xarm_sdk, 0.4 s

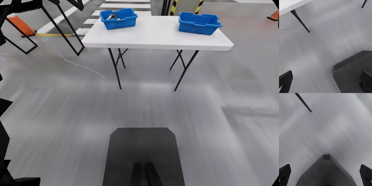R 479 -455 250, 23 -23 -95, -70 -72 0, 100. L 547 233 271, 38 -19 -90, -46 -89 -1, 99. Base. Camera 216 28 331, 50 0 -87, 0 -100 0
right.set_servo_cartesian([478.6, -454.8, 249.5, 179.9, -19.0, -44.1])
right.set_gripper_position(847)
left.set_servo_cartesian([546.5, 232.6, 270.6, -179.6, -25.3, -27.5])
left.set_gripper_position(842)
base.move(0.0, 0.0, 0.0)

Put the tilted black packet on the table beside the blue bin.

right.set_servo_cartesian([478.8, -454.7, 249.5, 180.0, -19.0, -44.2])
right.set_gripper_position(845)
left.set_servo_cartesian([546.7, 232.8, 270.7, -179.6, -25.3, -27.6])
base.move(20.1, 0.0, 0.0)
